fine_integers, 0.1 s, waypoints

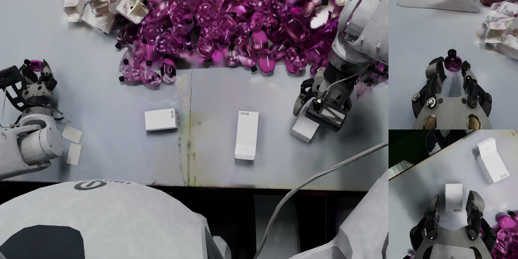R 266 -290 53, -61 35 -71, 50 87 0, 65. L 417 422 37, 91 30 -30, 31 -95 0, 39. Camera 154 -194 854, 11 21 -97, 2 -98 -21
26579,-29049,5333,-6078,-22919,-2541,6508,41686,42170,3683,-23577,-3751,-17344,3854

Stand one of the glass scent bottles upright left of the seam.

26376,-28852,2733,-6040,-22899,-2476,5938,41689,41970,3083,-23577,-3822,-17368,5992
